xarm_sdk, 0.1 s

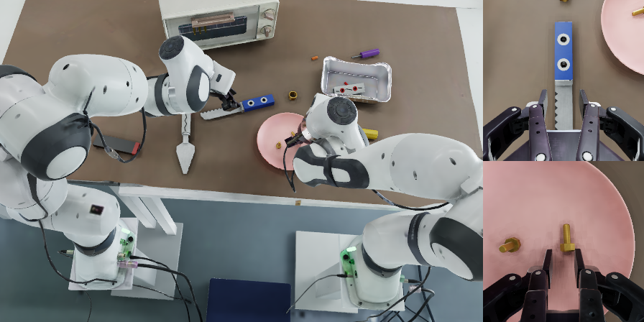R 315 -162 20, 23 15 -96, 52 -86 -1, 26. L 419 46 61, 16 -42 -89, -94 -34 -1, 43. Camera -223 -1 1111, 38 1 -92, 7 -100 2
right.set_servo_cartesian([315.3, -161.6, 20.0, -179.5, -16.2, 31.0])
right.set_gripper_position(250)
left.set_servo_cartesian([418.8, 45.6, 60.6, -179.3, -26.7, -70.6])
left.set_gripper_position(420)

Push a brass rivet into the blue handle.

right.set_servo_cartesian([324.2, -160.5, 14.6, -179.4, -16.7, 30.8])
right.set_gripper_position(254)
left.set_servo_cartesian([418.7, 45.3, 60.5, -179.3, -26.7, -70.7])
left.set_gripper_position(424)
